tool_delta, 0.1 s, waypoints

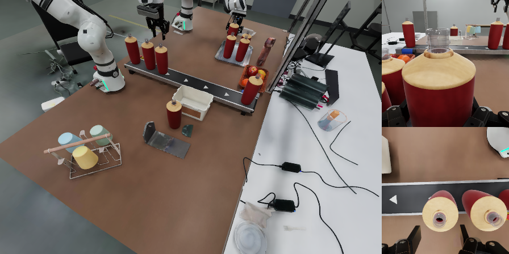R -165 466 1006, 0 100 0, -91 0 42, 60. L 392 610 1454, -37 27 -89, -93 -1 38, 78. Camera 772, 5 81 59, 100 -6 0

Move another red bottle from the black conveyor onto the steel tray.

R500500500500501499500 L472488515501501500460
